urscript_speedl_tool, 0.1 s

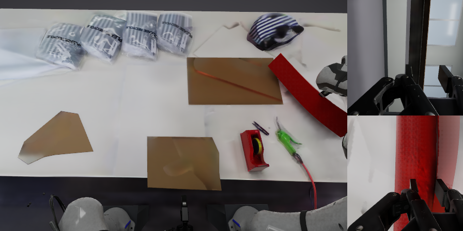R 750 744 432, 24 96 14, -83 28 -49, 33. L 48 905 -45, -2 0 100, 0 -100 0, 44. Camera 902, 0 92 38, 100 0 0

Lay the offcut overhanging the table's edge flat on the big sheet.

speedl(in_tool([0.000, 0.000, 0.000, 0.00, 0.00, 0.00]), a=5) # right
rq_move(254) # right
speedl(in_tool([0.000, 0.001, 0.020, 0.00, 0.00, 0.00]), a=5) # left
rq_move(128) # left
